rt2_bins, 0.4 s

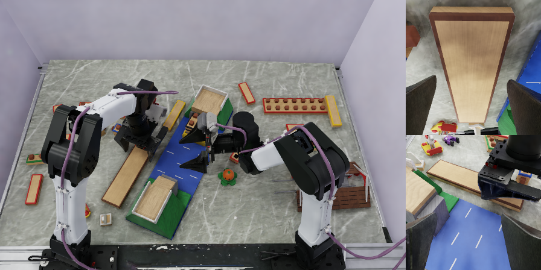R 279 32 114, -3 100 -8, 100 3 0, 78. L 331 173 26, 1 -3 -100, -41 -91 3, 86. Camera -189 9 974, 52 -4 -85, -2 -100 3

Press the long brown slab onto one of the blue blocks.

0 128 128 128 128 128 128 26 128 128 129 128 128 128 0
